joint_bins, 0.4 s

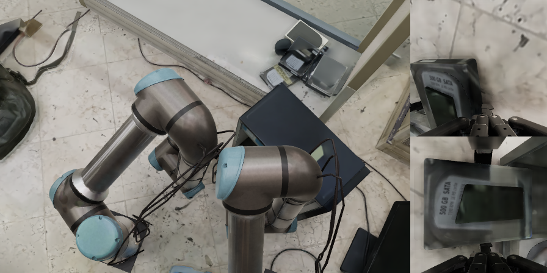R joints 111 -39 141 -208 -104 137, 361 -68 32, 34 -14 -93, 82 -44 36, 0. L joints 58 -32 131 -213 -116 -3, 423 44 25, 9 -55 -83, 57 71 -41, 0. Camera 69 1 1436, 28 10 -96, 34 -94 0

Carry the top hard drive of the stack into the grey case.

129 128 133 125 131 113 0 136 123 130 134 125 136 1
